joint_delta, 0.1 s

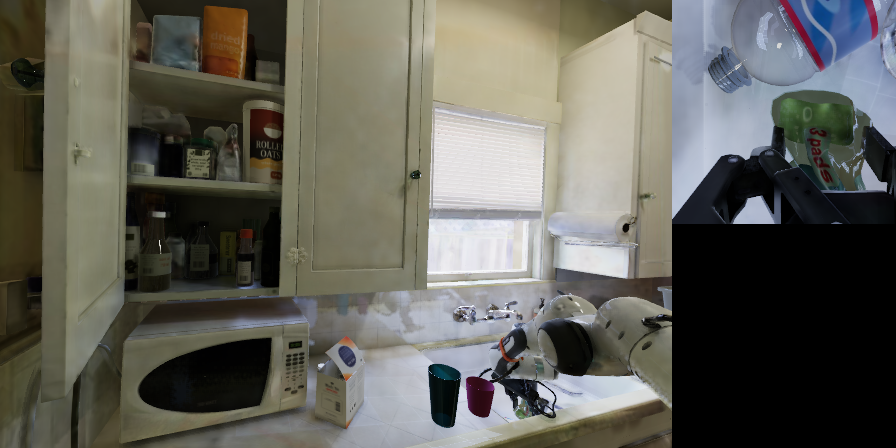R joints -43 72 -10 -61 7 145 47, 507 -617 74, 5 -21 -98, 99 -11 8, 60. Camera 87 496 743, 84 -55 -1, -55 -84 3

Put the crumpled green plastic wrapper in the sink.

R489630494684499471540461
